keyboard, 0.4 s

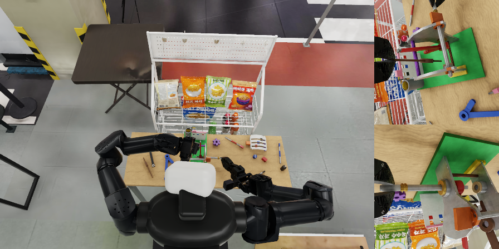R 226 1271 499, -47 43 77, 3 -87 49, 11. L 47 1097 515, 17 86 48, -94 1 33, 4. Camera 1347, 1 86 50, 100 -1 0

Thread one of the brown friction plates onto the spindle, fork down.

R> x11 L> d1 f21 s1 q8 x4
